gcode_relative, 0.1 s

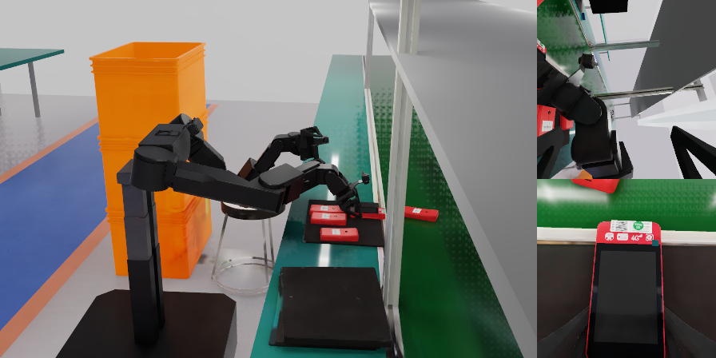R 770 22 19, 61 -4 -79, -5 -100 1, 61. L 635 163 199, 60 -79 8, -12 1 99, 99. Base. Camera 588 -1812 803, -7 94 -34, 100 7 0

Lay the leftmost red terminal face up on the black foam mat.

T1 G91 G1 X0.0 Y0.4 Z-0.2 A0.0 B0.0 C0.0 S19.6
T2 G91 G1 X0.0 Y0.0 Z0.0 A0.0 B0.0 C0.0 S100.0
